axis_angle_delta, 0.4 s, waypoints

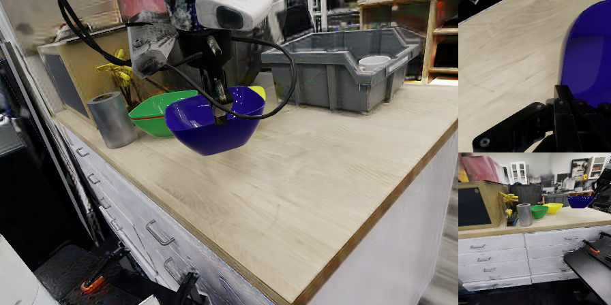R 366 -147 173, 22 21 -95, 71 64 30, 2. Camera -14 -418 356, 72 51 -48, 47 -86 -20

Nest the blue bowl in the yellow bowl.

position: 0.1 -0.4 3.0; rotation: -0.74 0.34 -0.58 1.5; gripper: 0.0
